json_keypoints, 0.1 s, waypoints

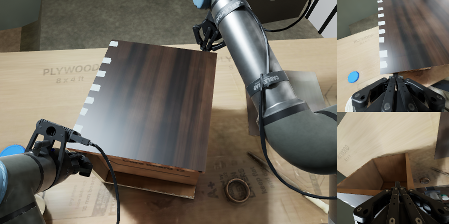R 678 -136 324, -30 33 -89, -43 -88 -18, 0. L 350 224 322, 47 -14 -87, -39 -92 -7, 1. Camera 124 16 902, 51 -4 -86, -7 -100 0
{"right": {"points": [714.9, -175.7, 431.2, 682.7, -126.9, 325.9, 673.9, -144.8, 322.2]}, "left": {"points": [293.0, 240.8, 426.3, 345.8, 214.6, 321.2, 354.0, 233.5, 322.7]}}

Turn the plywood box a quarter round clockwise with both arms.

{"right": {"points": [712.5, -178.0, 433.3, 679.3, -128.8, 328.5, 670.3, -146.3, 325.0]}, "left": {"points": [298.7, 245.0, 428.7, 352.1, 218.7, 324.0, 360.5, 237.2, 325.6]}}
